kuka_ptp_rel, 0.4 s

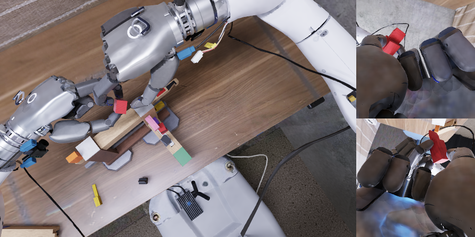R joints 0 -26 -33 -69 -3 63 52, 532 24 385, -22 56 -80, -53 -76 -39, 30, tips -23 -144 236, -19 -177 235, -4 -138 138, 19 -142 130, 32 -145 124. L joints -2 38 65 -50 -36 -68 -42, 540 35 362, -38 -77 -52, 74 -58 33, 21, tips -46 152 227, -45 180 228, -18 138 131, 4 142 127, 22 144 123. Camera 386 2 768, 18 -11 -98, -54 -84 0

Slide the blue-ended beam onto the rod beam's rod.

R: PTP_REL {A1 -1.47, A2 0.45, A3 0.47, A4 -0.99, A5 -1.98, A6 -0.35, A7 -1.20}
R: GRIP(32.1)
L: GRIP(0.0)
